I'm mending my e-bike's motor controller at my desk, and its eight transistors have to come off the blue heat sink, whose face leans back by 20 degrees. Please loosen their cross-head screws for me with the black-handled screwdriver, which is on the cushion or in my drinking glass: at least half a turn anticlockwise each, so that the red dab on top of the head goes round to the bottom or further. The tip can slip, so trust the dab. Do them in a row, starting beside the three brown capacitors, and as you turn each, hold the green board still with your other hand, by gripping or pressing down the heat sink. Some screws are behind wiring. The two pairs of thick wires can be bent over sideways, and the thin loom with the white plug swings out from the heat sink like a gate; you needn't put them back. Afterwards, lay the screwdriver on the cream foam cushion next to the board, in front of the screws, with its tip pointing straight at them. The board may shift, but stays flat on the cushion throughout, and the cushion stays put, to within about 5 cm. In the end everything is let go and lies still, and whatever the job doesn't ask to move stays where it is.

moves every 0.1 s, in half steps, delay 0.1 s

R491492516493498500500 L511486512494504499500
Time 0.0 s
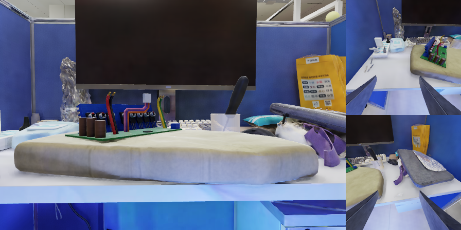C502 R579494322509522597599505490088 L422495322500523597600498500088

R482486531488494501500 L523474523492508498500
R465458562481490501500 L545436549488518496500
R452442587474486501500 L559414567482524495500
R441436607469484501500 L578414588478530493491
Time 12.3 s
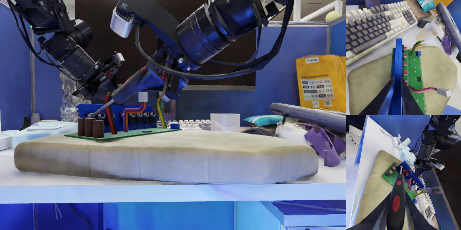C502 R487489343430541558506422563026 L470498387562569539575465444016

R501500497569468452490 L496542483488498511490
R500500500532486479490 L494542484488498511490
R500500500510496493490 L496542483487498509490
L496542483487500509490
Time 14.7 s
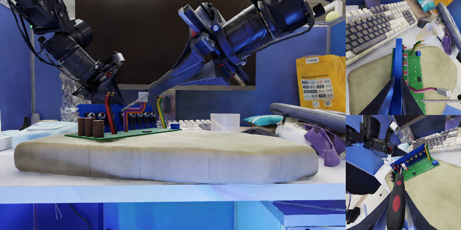C502 R501487347424541551565557551026 L470498387562569539575465444016

R470504498396544579490 L494542484488498511490
R474498479396544579490 L494542484487498509490
R474498469397544576490 L496542483487498509490
R480502470396546574490 L494542484488498511490
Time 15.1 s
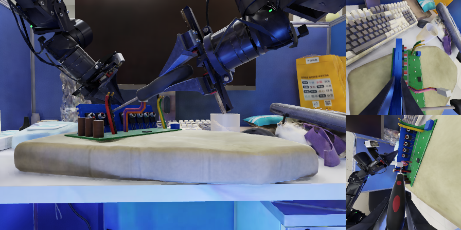C502 R496488347421535550532594485026 L470498387562569539575465444016

R486498478395546577490 L494542484488498511490
R494498487395546577490 L494542484488498511490
R506496506432530550490 L496542483487498509490
R512498518470514523490 L496542483487498509490
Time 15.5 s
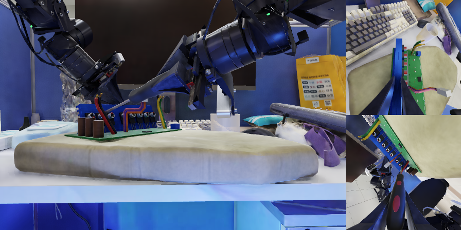C502 R493489344421531553481570431026 L470498387562569539575465444016

R510498515492504506490 L494542484488498511490
R503500505 L494542484488498511490
R496502501 L494542484488498511490
R492504503 L494542484488498511490
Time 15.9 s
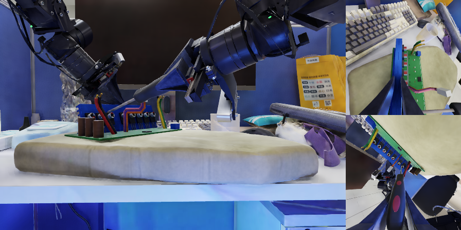C502 R495488346422530555473563427026 L470498387562569539575465444016

R492504503 L496542483487498509490
R494500499 L496542483487500509490
L494542484488498511490
L494542484488498511490
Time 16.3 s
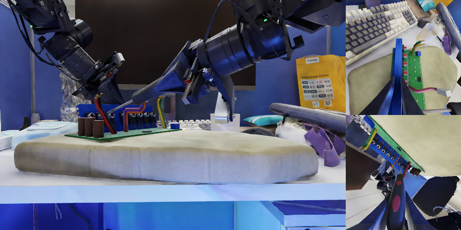C502 R494489347422530555473563427026 L470498387562569539575465444016

L494542484488498511490
L496542483489498509490
L496542483489498509490
L494542484487498509490
L494542484487500509490
L494542484487500509490
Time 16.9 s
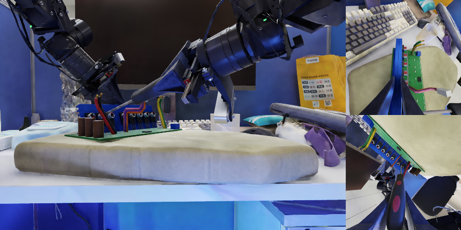C502 R494489347422531554474563427026 L470498387562568539575465443016

L494542484488498511490
L496542483488498511490
R499502498 L494542484488498511490
R498504497498498501490 L494542484487500509490
R498504497 L496542483487500509490
L495542482488498511490
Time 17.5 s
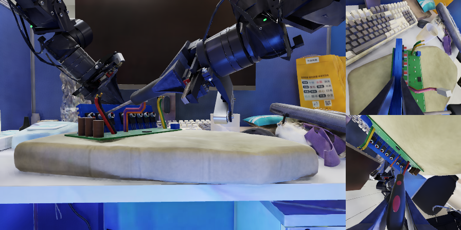C502 R493489346421531553474562426026 L470498387562569539575465444016

R491506508 L493542483488498511490
R482510517499500498490 L494542484488498511490
R486508512 L494542484487500509490
R494504506 L495544482487498509490
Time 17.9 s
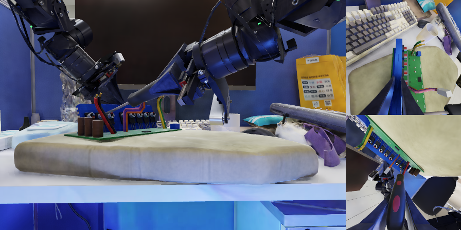C502 R492490348421531553475562425026 L470498388561568539575466443016

R495504503 L497544481487498509490
R497504502 L497542481487498509490
R497504502 L497542481484498508490
R497504502 L497542481484498508490
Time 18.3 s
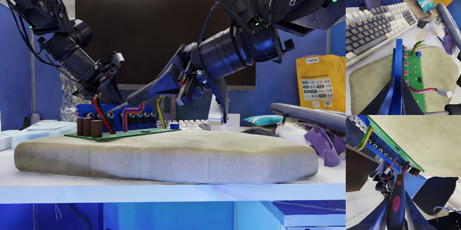C502 R492490348421531553475562425026 L470498388562568539575466443016

R497504502 L497542481484498508490
R497504502 L497542481484498508490
R495504503482508512490 L498542479484498508490
R493504504463516524490 L497542481485498510490
R492502506510498493490 L497542481485498510490
R492500506564474455490 L498542479484498508490
R492500506596458428490 L497542478484498508490
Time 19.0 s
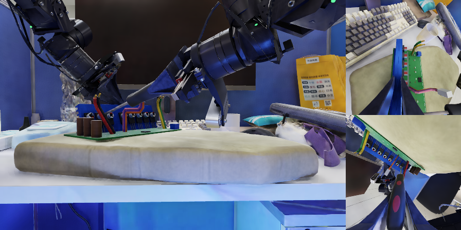C502 R491490348421531553473560425026 L470498388561568540575466442016

R495502503606454422490 L497544478484498508490
R499500503608452421490 L498544479484498508490
R499500503610452419490 L498542479484498508490
R498498504610452419490 L497542478484498508490
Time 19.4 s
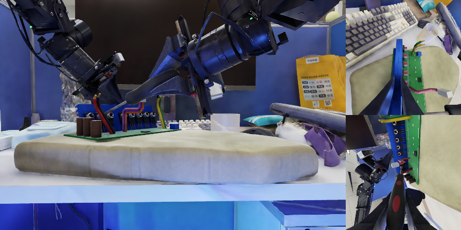C502 R491489349421536550527593476026 L470498388561568540575467442016

R497498502610452419490 L497542478484498508490
R496496501610454419490 L498542479484498508490
R494496499610454419490 L498542479484498508490
R493496497610452419490 L497542478484498508490
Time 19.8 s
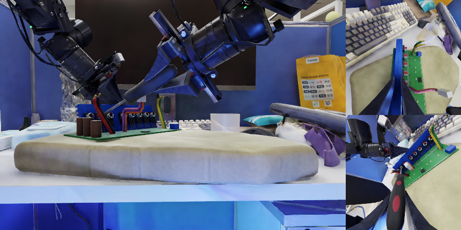C502 R490489348424541550563562546026 L470498388561568540575467442016

R494498499610452419490 L497542478484498508490
R494498499610452419490 L498542479484498508490
R493498497610452419490 L498542479484498508490
R495500496610450419490 L497542478484498508490
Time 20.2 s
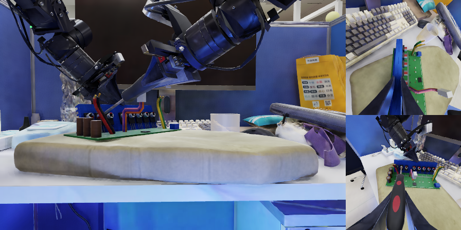C502 R490489348428543555555486583026 L470498388561568540575467442016

R495500496608450421490 L497542478484498508490
R494502494608450421490 L497542478484498508490
R494502494608450421490 L497542478484498508490
R495502496607450419490 L498542479484498508490
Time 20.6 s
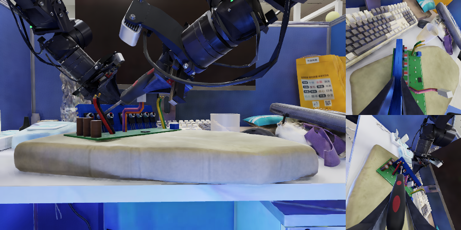C502 R489489347431540560505420559026 L470498388561568540575467442016

R495504496607450419490 L498542479484498508490
R497506495605450420490 L497542478484498508490
R498506497605450420490 L497542478484498508490
R499506498604450418490 L497542478484498508490
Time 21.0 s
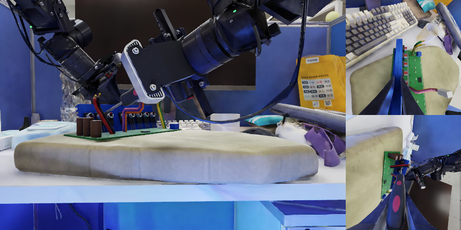C502 R490490347431535563451413494026 L470498388561568540575467442016

R499506498606450417490 L497542478484498508490
R499504496558472454490 L498542479484498508490
R503502493509494492490 L497544478484498508490
R515496483492502506490 L497542478484498508490
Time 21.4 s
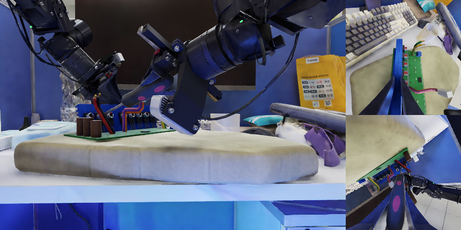C502 R490490347428531562432450446026 L470498388561568540575467442016

R528492474492500503490 L498542479484498508490
R519492482461516528490 L497542478484498508490
R507498496427532553490 L497542478484498508490
R504504502407544569490 L497542478484498508490
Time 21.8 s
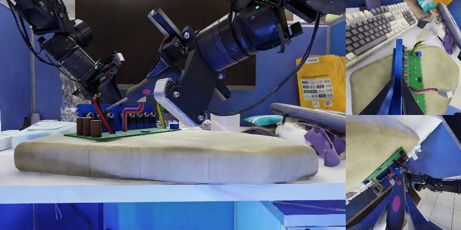C502 R493488344428532562436435459026 L470498388561568540575467442016

R504500507401546576490 L497544478484498508490
R506500508400548577490 L497542478484498508490
R506500508400548577490 L498542479484498508490
R508500509399548575490 L498542479484498508490
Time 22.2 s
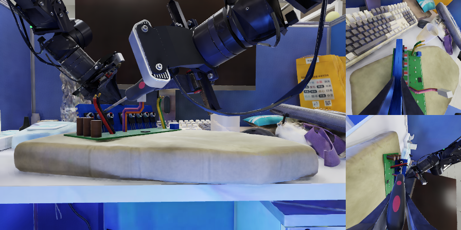C502 R493488345430536561471407522026 L470498388561568540575467442016

R508500509400548577490 L497544478484498508490
R507500507400546577490 L497542478484498508490
R506502506400544577490 L498542479484498508490
R507502507400546577490 L497544478484498508490
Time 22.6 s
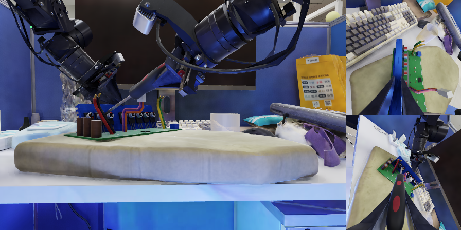C502 R494487346430541559525437573026 L470498388561568540575467442016

R504502507400546577490 L497542478484498508490
R504504507400544577490 L498542479484498508490
R504506507400544577490 L497542478484498508490
R504506507399544575490 L497542478484498508490
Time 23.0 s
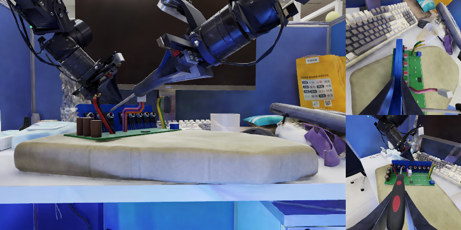C502 R495487348427541555565517574026 L470498388561568540575467442016

R504504507400546577490 L497544478484498508490
R504502507400546577490 L497544478484498508490
R504502507401546578490 L498542479484498508490
R503504505400544577490 L498542479484498508490
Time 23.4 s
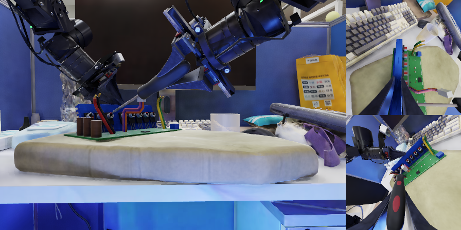C502 R496487350424539552556579523026 L470498388561568540575467442016

R502506503401544576490 L497542478484498508490
R500504500402544577490 L497542478484498508490
R502504499402546577490 L498542479484498508490
R498504504402546577490 L497544478484498508490
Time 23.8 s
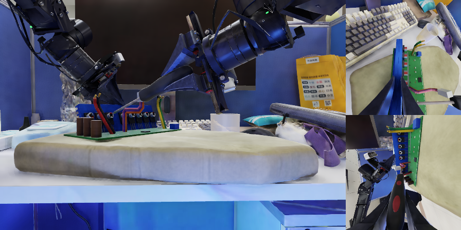C502 R496488350422535552518592465026 L470498388561568540575467442016

R494506509401546576490 L497542478484498508490
R494506506436530548490 L498542479484498508490
R499504503471514522490 L497544478484498508490
R502504503493506507490 L497542478484498508490
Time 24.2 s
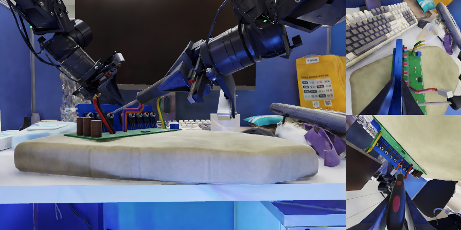C502 R495488350422531554475563427026 L470498388561568540575467442016

R504504502 L498542479484498508490
R504506502 L497542478484498508490
R504504502 L497542478484498508490
R501504502 L497542478484498508490
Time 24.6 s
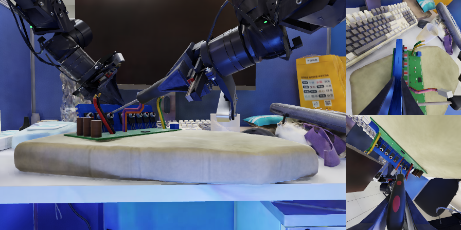C502 R496488350422531555472561426026 L470498388561568540575467442016

L497542478484498508490
L498542479484498508490
L497542478484498508490
L497544478484498508490
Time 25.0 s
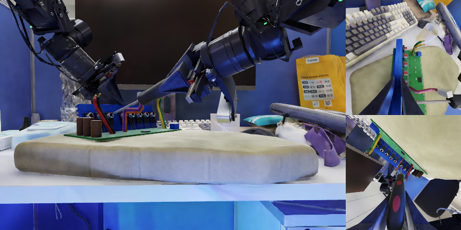C502 R496489351423531555472562426026 L470498388561568540575467442016

R501502502 L498542479484498508490
R502502503 L498542479484498508490
R491506511499500498490 L497544478484498508490
R482508519 L497542478484498508490
R487506516 L498542479484498508490
R493504504 L498542479484498508490
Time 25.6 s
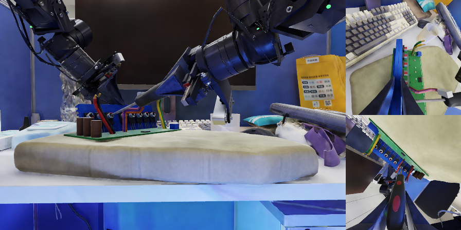C502 R494490353423531555472561426026 L470498388561568540575467442016

R497500502 L497542478484498508490
R497502502 L497542478484498508490
R497502502 L497542478484498508490
R497500502 L497542478484498508490
R497502502 L497542478484498508490
R497502502 L497542478484498508490
R495500503538482470490 L497542478484498508490
R496500505575466443490 L497542478484498508490
R495498503599456424490 L497542478484498508490
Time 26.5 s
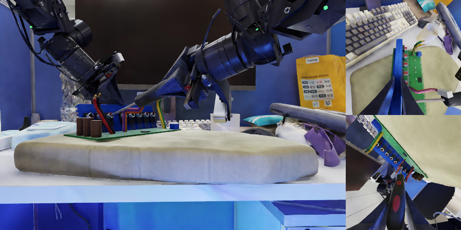C502 R494490353422532554489578438026 L470498388561568540575467442016

R495498503605454420490 L497542478484498508490
R497498502606454417490 L499542477484498508490
R497498502606454417490 L499542477484498508490
R497498502608454416490 L499542477484498508490
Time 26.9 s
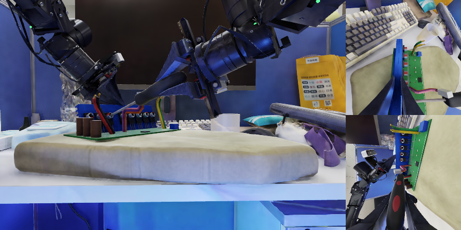C502 R494490353422536552537593491026 L469498388561568540575467442016

R497498502609454418490 L499542477484498508490
R494496502609454418490 L499542477484498508490
R494494502606454417490 L500542478484498508490
R493494500608454416490 L499542477484498508490
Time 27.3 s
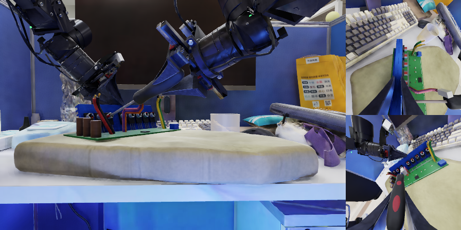C502 R494490353425540553566549557026 L469499388561568540575467442016

R492496498609454418490 L499542477484498508490
R493498497607452419490 L499542477484498508490
R493498497607452419490 L499542477484498508490
R493498497606452417490 L499542477484498508490
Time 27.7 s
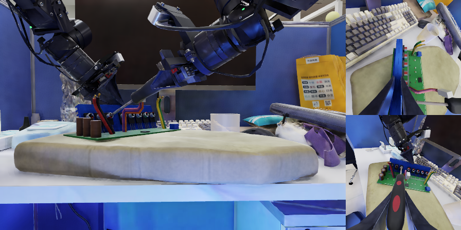C502 R493490352429541557548470582026 L469499388561568540575467442016

R493500497606452417490 L499542477484498508490
R494500499606452417490 L499542477484498508490
R494502499606452417490 L499542477484498508490
R494500499568468447490 L499542477484498508490
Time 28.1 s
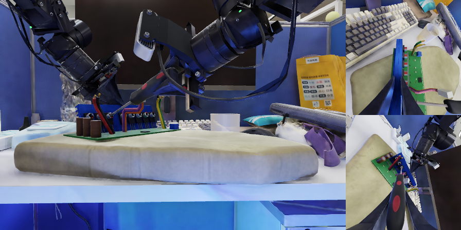C502 R493490352431539561494413548026 L469499388561568540575467442016

R496500501529486476490 L499542477484498508490
R496500501507496493490 L499542477484498508490
R494500499 L499542477484498508490
R494500499 L499542477484498508490
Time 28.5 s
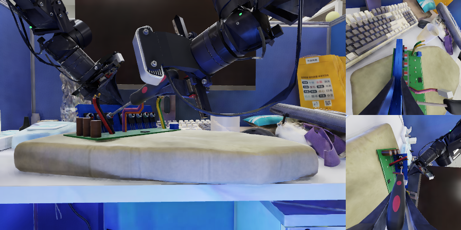C502 R493490352431537562475407528026 L469499388561568540575467442016

R496500501 L499542477484498508490
R494500499 L499542477484498508490
R496500501 L499542477484498508490
R498498497490504507490 L499542477484498508490
R500496493481510515490 L499542477484498508490
R512492482482508512490 L499542477484498508490
R525486476490504507490 L499542477484498508490
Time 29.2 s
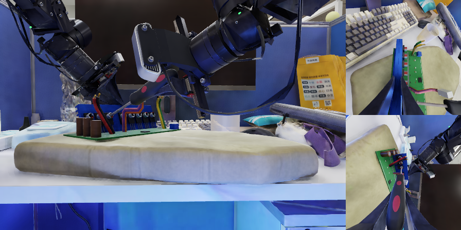C502 R493490351432538562480408534026 L469498388561568540575467442016

R522484483461518531490 L499542477484498508490
R514484493426532559490 L499542477484498508490
R504474499406542575490 L499542477484498508490
R497460502400544581490 L499542477484498508490
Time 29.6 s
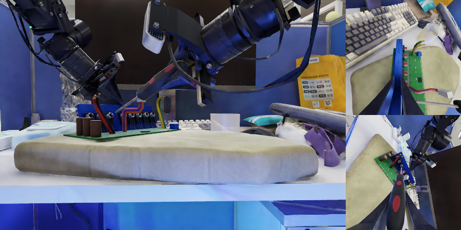C502 R497487349432540561507420560026 L469498388561568540575467442016

R492452503399544582490 L499542477484498508490
R494456502397544581490 L499542477484498508490
R509474513397544581490 L499542477484498508490
R524488525397544581490 L499542477484498508490
